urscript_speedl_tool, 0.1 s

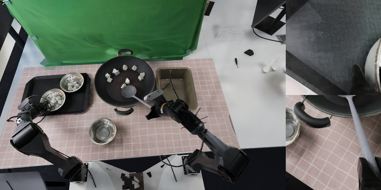R 47 773 325, -35 86 37, 82 8 57, 15. L -618 985 431, -12 78 61, 73 -35 59, 22. Camera 1026, -1 89 46, 100 1 0

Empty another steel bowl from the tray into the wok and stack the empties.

speedl(in_tool([0.000, 0.000, 0.000, 0.00, 0.00, 0.00]), a=5) # right
rq_move(255) # right
speedl(in_tool([0.003, 0.002, 0.001, 0.00, 0.00, 0.00]), a=5) # left
rq_move(209) # left
